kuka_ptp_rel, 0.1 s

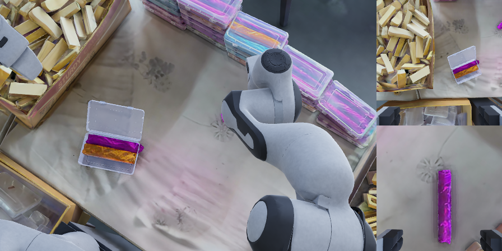R joints 6 57 21 -87 -27 139 -50, 632 50 141, 0 -1 -100, 72 70 0, 78. L joints 13 -25 30 -141 13 119 80, 299 529 481, 1 0 -100, -2 -100 0, 78. Camera 168 -11 1355, 23 15 -96, 54 -84 0

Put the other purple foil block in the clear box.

R: PTP_REL {A1 0.01, A2 0.33, A3 -0.03, A4 0.20, A5 -0.08, A6 0.07, A7 0.01}
R: GRIP(78.0)
